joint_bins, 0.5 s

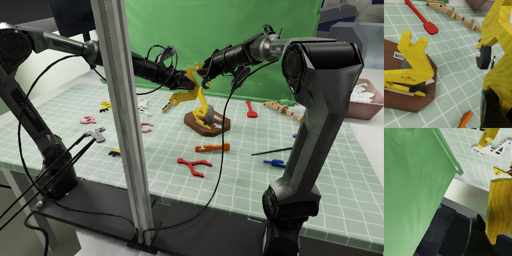R joints 24 88 -69 59 28 78, 370 -19 268, 52 73 -45, -83 31 -46, 39. L joints -34 80 -51 -78 14 52, 322 18 223, 58 -68 -44, -50 -73 47, 8. Camera -390 -207 531, 81 25 -54, 29 -96 0

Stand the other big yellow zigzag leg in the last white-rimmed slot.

123 120 132 124 135 132 99 128 128 128 128 128 128 0
